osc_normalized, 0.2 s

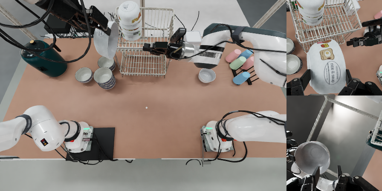R 359 10 511, 3 98 18, 43 15 -89, 39. L 297 170 650, 30 -37 -88, -38 -89 24, 73. Camera -55 18 936, 36 1 -93, -1 -100 -2

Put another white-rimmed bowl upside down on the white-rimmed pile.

[0.004, -0.139, -0.023, -0.053, -0.003, 0.011, 0.11, -0.020, 0.085, 0.005, 0.064, 0.023, -0.070, 0.27]
